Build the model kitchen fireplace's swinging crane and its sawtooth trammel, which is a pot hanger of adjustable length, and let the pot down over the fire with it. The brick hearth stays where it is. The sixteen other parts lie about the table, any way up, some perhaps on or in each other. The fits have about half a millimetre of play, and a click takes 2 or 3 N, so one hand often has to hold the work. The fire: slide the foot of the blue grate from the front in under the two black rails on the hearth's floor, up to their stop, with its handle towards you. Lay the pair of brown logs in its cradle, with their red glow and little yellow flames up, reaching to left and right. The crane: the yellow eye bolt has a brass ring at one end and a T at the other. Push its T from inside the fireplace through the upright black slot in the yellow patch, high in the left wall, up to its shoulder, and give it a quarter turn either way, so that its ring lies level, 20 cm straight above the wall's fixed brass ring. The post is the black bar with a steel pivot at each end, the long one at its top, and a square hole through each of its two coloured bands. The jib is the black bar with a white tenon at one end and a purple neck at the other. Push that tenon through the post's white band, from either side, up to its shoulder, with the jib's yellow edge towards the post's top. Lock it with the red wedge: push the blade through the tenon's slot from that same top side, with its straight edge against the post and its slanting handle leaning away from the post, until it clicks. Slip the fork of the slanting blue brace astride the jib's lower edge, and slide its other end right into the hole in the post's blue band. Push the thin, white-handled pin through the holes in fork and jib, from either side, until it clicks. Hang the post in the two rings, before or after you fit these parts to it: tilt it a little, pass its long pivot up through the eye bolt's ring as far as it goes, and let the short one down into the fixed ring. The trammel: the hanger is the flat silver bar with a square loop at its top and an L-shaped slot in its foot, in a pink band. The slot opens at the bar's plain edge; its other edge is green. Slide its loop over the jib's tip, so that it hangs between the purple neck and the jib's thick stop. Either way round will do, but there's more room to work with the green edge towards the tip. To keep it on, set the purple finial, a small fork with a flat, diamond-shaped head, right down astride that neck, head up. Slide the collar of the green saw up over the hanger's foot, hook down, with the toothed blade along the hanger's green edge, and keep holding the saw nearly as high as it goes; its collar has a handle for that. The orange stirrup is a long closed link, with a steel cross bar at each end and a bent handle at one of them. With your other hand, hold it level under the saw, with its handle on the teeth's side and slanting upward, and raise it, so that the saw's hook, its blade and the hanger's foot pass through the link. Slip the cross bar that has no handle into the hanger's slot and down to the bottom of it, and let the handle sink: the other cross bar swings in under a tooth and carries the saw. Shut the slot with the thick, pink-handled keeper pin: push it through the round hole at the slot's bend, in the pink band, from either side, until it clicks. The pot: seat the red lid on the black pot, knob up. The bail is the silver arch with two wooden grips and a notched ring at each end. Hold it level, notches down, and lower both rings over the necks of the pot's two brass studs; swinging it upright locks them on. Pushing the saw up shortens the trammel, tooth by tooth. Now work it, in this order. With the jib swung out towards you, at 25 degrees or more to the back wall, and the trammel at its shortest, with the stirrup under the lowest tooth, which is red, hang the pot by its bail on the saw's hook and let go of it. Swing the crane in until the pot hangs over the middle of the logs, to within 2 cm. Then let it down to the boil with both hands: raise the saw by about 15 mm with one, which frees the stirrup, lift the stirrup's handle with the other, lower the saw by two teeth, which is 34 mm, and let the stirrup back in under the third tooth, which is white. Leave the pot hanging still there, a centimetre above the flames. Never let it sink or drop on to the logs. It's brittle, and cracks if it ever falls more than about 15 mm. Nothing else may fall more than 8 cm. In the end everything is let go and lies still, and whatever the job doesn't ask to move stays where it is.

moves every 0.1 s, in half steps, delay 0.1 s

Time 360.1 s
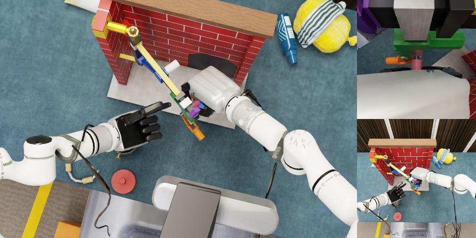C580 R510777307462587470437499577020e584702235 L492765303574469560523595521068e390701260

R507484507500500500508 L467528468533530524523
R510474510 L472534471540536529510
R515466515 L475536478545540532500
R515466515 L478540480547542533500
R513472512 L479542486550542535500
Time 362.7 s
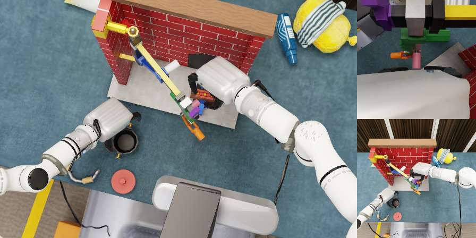C580 R514769310462587469437499577027e582694235 L465811296530590469566504575095e384722257

L485552499526524517500
L491542498516516511500
L496538493507508507500
L499520496505502503500
L502508498
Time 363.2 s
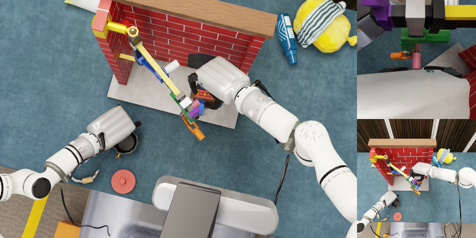C580 R514769310462587469437499577027e582694235 L463822296515597481576501565095e384731255

hold
hold
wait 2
L501512496
L503524495
L501520496
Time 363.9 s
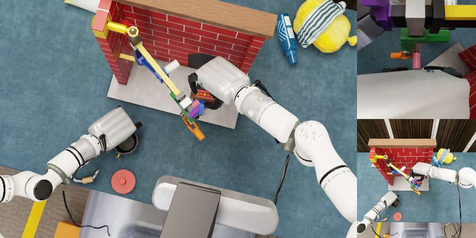C580 R514769310462587469437499577027e582694235 L463823295515597482576500565095e384733254

L501518496
L503518495
L503520495
L502514498
L500512498
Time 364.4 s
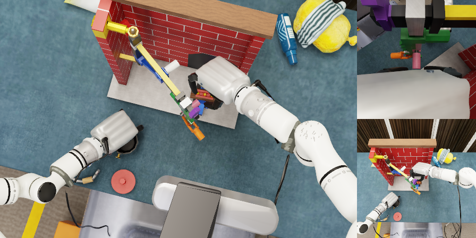C580 R514769310462587469437499577027e582694235 L464828294515597482576500565095e385738254

L502514498
L502516498
L502510498
L498502500498500500494
L498498500500500500494
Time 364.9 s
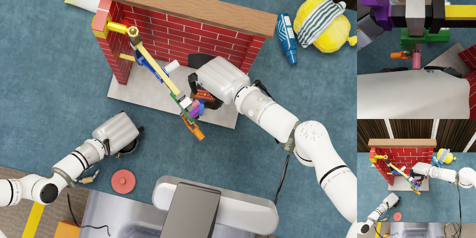C580 R514769310462587469437499577027e582694235 L464831294515597481576500565095e386740253

L498498502500500500489
L500498502500500500491
L500498500500502500488
L500498502500502500492
hold
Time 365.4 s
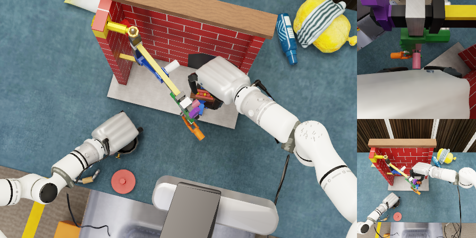C580 R514769310462587469437499577027e582694235 L464831293515597481576501565079e386740253

hold
hold
hold
L500498500500500500460
L500500500500500500460
L500500500500500500460
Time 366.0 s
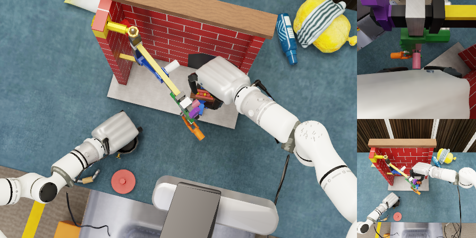C580 R514769310462587469437499577028e582694235 L464831294515597481576501564071e386739253

L502500500500500500460
L502500500500500500460
hold
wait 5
L500480500
L500460500
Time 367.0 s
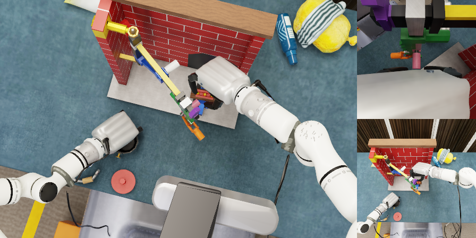C580 R514769310462587469437499577028e582694235 L464830294515597481576501564071e386739253

L489448504502488500490
L477446509500478500490
L461466508498464498490
L449484512500454500490
L448506506498454498490
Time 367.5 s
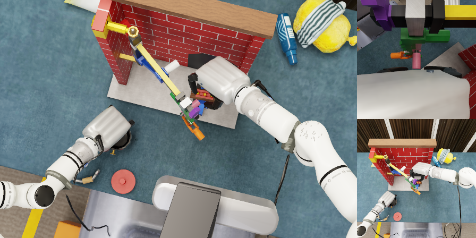C580 R514769310462587469437499577028e582694235 L458820296518597485563500577071e384733254

L455516501498458498490
L469524500498474500490
L485528499498486498490
L494518501
L496506501
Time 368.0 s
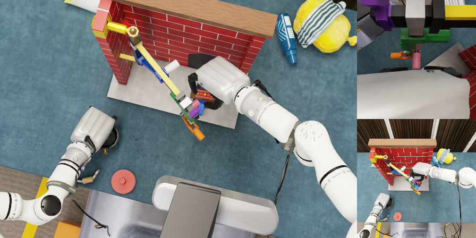C580 R514769310462587469437499577028e582694235 L450824296522597488543502590071e384740251

hold
hold
L498506500
L498512500502496500490
L498516498
L500510498
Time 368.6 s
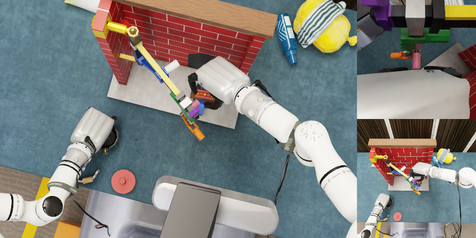C580 R514769310462587469437499577028e582694235 L450826297522597489541501591071e385742250

L498510500
L500512500
L500512498
L500510498
L500510500
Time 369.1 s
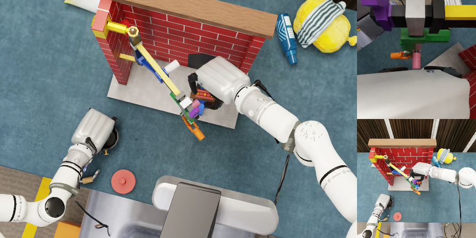C580 R514769310462587469437499577028e582694235 L450829296522597489541501591071e385744249

L500510500
L500510498
L500506498
hold
hold
